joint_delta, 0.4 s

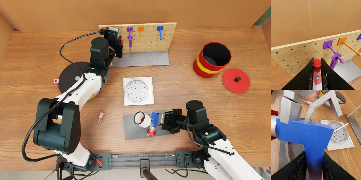R joints 19 52 14 -10 -37 -58, 186 -81 88, 32 74 -59, 93 -13 34, 28. L joints -14 107 67 24 5 2, 534 99 211, 91 -32 -28, -33 -94 0, 14. Camera 68 26 801, 34 0 -94, -3 -100 -1

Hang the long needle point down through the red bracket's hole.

R500500500500500500472 L497537504494502503486
